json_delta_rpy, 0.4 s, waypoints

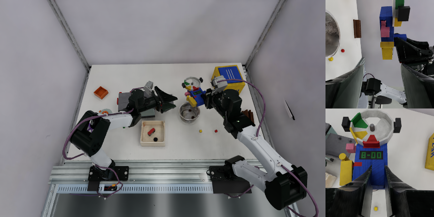R 322 -173 252, 89 38 -26, 39 -92 -3, 16. L 309 -24 216, 43 -90 -9, 2 -9 100, 59. Camera -177 15 966, 51 2 -86, 0 -100 -2

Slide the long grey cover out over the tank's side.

{"right": {"position": {"x": 102.5, "y": -10.3, "z": -5.4}, "rotation": {"roll": -0.3, "pitch": -4.7, "yaw": 1.8}, "grip": 0.00}, "left": {"position": {"x": -6.9, "y": 67.4, "z": -20.4}, "rotation": {"roll": 25.4, "pitch": 0.8, "yaw": -6.0}, "grip": 0.62}}
